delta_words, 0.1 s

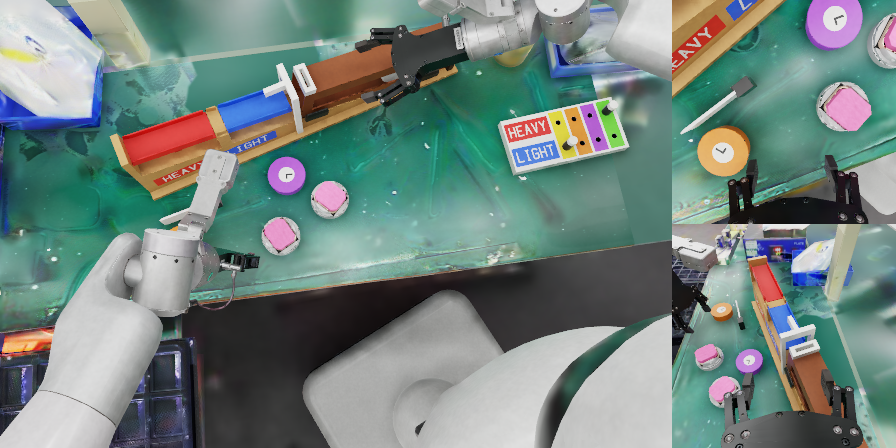R 47 752 392, -90 42 -10, -11 -1 99, 70. L -168 883 156, 6 97 25, 98 -1 -19, 70. Camera 948, 0 97 22, 100 0 0

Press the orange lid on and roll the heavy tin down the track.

R tipaway 0 open 1 L left 32 up 7 away 10 tipleft 1 open 1
